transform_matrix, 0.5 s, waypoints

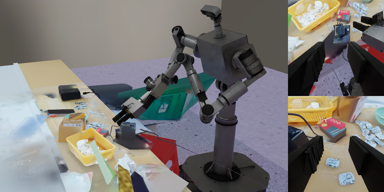R 604 33 62, 85 16 -50, 18 -98 -1, 44. L 497 213 217, 51 -24 -82, -42 -91 0, 38. Camera 1035 1682 831, -32 -88 -34, -94 34 0
right matrix: 0.496 0.177 0.850 0.604 0.079 -0.984 0.159 0.033 0.865 -0.011 -0.502 0.062; gripper: 0.044
left matrix: 0.749 -0.418 0.515 0.497 -0.345 -0.909 -0.236 0.213 0.566 -0.001 -0.824 0.217; gripper: 0.038

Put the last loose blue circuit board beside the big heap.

right matrix: 0.491 0.169 0.855 0.597 0.087 -0.986 0.145 0.038 0.867 0.003 -0.499 0.044; gripper: 0.043
left matrix: 0.746 -0.421 0.515 0.497 -0.347 -0.907 -0.240 0.211 0.568 0.001 -0.823 0.218; gripper: 0.037
